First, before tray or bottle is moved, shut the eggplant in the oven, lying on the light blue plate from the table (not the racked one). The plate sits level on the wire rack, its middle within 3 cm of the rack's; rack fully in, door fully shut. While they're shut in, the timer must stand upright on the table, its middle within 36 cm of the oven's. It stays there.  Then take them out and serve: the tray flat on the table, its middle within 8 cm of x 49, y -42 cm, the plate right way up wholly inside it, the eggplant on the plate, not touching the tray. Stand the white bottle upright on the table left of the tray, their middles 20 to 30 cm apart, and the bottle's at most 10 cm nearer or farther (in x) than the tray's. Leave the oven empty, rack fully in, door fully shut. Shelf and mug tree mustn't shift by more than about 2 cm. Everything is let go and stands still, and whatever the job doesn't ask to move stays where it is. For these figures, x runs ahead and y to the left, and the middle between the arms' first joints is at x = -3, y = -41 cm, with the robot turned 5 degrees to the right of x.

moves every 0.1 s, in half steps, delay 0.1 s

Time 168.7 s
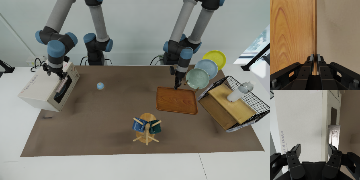C556 R368662387451587508586550486060 L587702396496595468512532594007

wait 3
L492502498
L464504495502496500493
L424508490502492500493
L376512489504488500493
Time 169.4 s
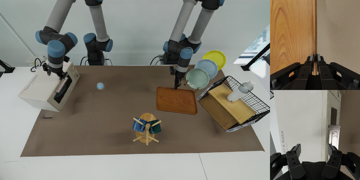C556 R368662387451587508586550486060 L585702396496595468511532594007

L328518489506482500493
L286522498506478500493
L254526513504476498493
L301522517504480498493
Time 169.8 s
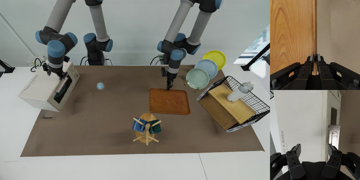C556 R368662387451587508586550486060 L564704394498595470504530595007

L289522530500480498493
L285524546500480498493
L276524560498480498493
L282524570496480498493
